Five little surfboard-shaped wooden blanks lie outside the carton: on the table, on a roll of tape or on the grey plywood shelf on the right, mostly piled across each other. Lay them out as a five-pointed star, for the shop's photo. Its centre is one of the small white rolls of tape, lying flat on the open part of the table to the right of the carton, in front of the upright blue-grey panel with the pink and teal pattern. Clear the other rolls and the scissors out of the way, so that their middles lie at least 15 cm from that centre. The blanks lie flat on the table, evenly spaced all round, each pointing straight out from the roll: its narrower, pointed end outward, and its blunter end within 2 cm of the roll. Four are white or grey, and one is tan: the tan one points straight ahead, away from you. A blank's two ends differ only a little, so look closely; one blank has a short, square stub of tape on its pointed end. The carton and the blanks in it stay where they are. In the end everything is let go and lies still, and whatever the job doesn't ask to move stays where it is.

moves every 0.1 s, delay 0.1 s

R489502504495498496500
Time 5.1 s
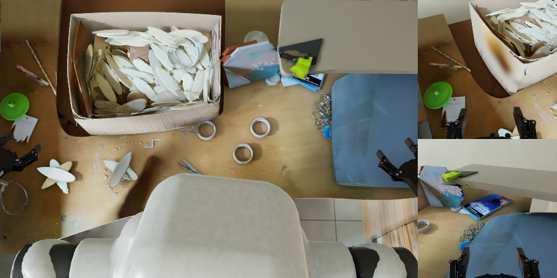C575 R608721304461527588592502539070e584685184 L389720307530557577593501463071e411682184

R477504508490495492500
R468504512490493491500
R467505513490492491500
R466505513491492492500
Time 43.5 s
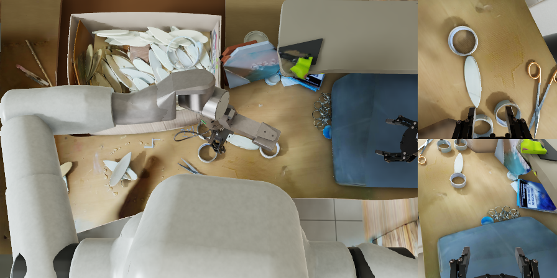C575 R601718309439571535533482593069e627630218 L508737311519598490456499410046e416663303

L460469492501517501500e467452491
L470479499502513501500
L481490499501508500500
L485497497501506500500
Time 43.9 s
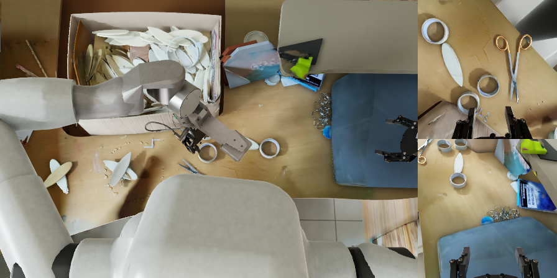C575 R601718309439571535533482593069e627630218 L495727308517598487438500421046e405649300

L485500497501507501500e492479496
L485502497500507501500e494477496
L484502500501507501500
L485503498500507500500
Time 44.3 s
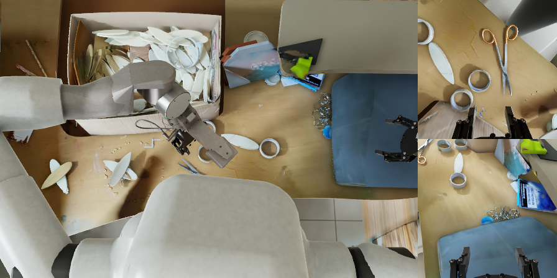C575 R601718309439571535533482593069e627630218 L489728306515598486430500428046e401643298

L485504496500507500500
L485504496500507500500e494485495
L486503496500508500500e496482496
L484503499501508501500
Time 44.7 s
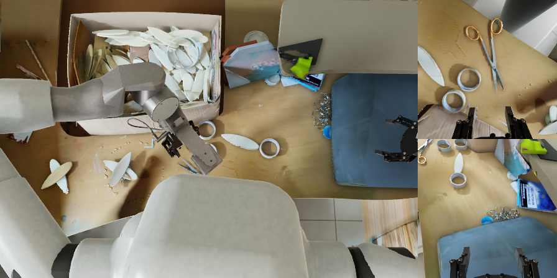C575 R601718309439571535533482593069e627630218 L484729304514598484422501437046e398640296

L485504498500508501500
L486504496500508500500
L486504497500508500500
L486504496500508500500e497487496
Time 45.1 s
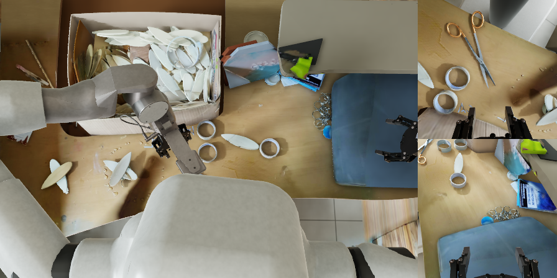C575 R601718309439571535533482593069e627630218 L478731304511598483415501447046e396638294

L486504497500508500500e498485496
L484503497500508501500
L485504497500508500500
L486504496500509500500
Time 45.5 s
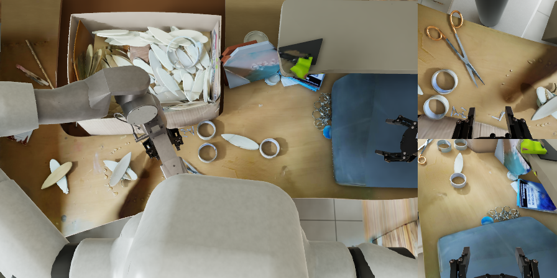C575 R601718309439571535533482593069e627630218 L473733302509598482409501458046e394634292

L486504496500509500500e498492496
L487504496500508500500e499490497
L486504498500508501500
L486504497500509500500
